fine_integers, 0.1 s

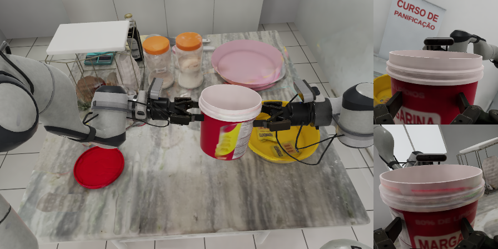R 531 -161 238, 5 99 -14, 93 -9 -35, 88. L 546 -9 248, -4 -100 -5, -93 2 36, 84. Camera -7 7 861, 63 5 -78, 3 -100 -4
53140,-16116,23837,-15037,-9916,-9224,8780,54641,-884,24768,13760,-9898,8904,8392

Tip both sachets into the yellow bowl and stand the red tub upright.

52409,-9724,22073,-14193,-11456,-9686,8780,52581,1511,21906,13980,-11657,9450,8281
